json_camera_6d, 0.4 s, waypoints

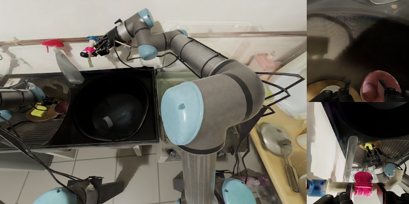R -294 -266 651, -88 27 39, 5 86 -50, 47. L -694 -9 891, 37 13 92, 81 44 -38, 52. Camera 745, 3 -51 -86
{"right": {"position": [-0.294, -0.266, 0.651], "rotation": [0.471, 0.426, 0.772, 0.046, 0.862, -0.504], "gripper": 0.047}, "left": {"position": [-0.694, -0.009, 0.891], "rotation": [0.457, -0.887, -0.057, 0.811, 0.442, -0.384], "gripper": 0.052}}

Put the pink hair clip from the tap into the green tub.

{"right": {"position": [-0.295, -0.266, 0.652], "rotation": [0.471, 0.427, 0.772, 0.044, 0.862, -0.504], "gripper": 0.000}, "left": {"position": [-0.753, -0.013, 0.730], "rotation": [0.341, -0.918, 0.202, 0.933, 0.305, -0.190], "gripper": 0.088}}
